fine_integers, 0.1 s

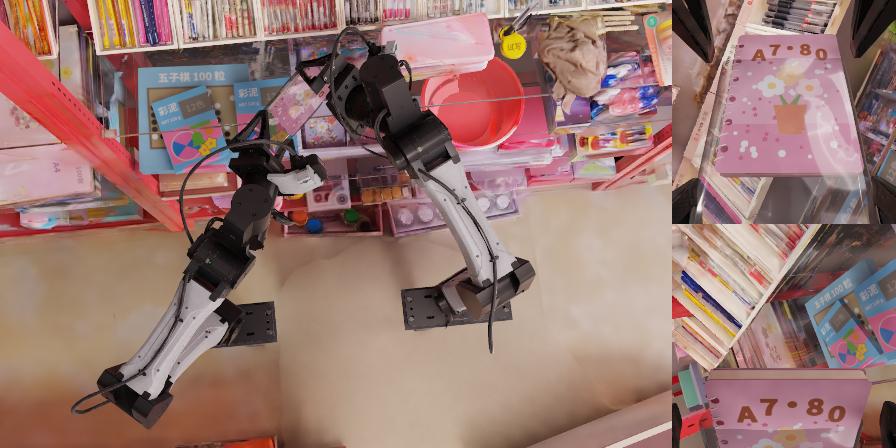R 342 1 368, 55 63 -55, -35 -42 -84, 98. L 275 78 357, 93 -29 -23, -34 -41 -84, 81. Camera -99 16 1636, 17 -2 -99, -9 -100 0
34170,129,36839,-20467,7490,-4187,9761,27542,7815,35712,-16860,13621,-15896,8104

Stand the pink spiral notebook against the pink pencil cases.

35165,680,36325,-20407,7569,-4222,9772,27533,7794,35725,-16880,13601,-15897,6614
